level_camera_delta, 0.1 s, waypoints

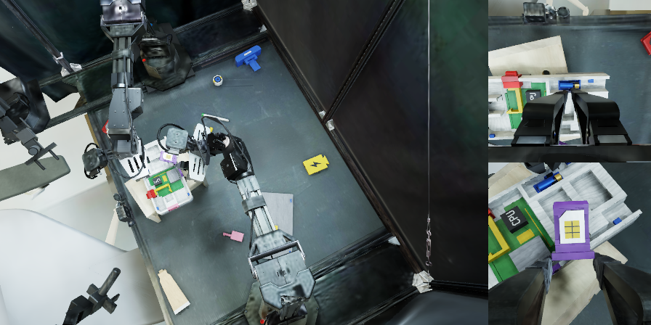R -184 847 278, -74 67 7, 10 1 100, 33. L -288 851 266, -14 99 -1, -42 -5 90, 3. Camera 1037, 0 95 30, 100 0 0

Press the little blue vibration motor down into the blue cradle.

R500500500500500500467 L504496494497499500501
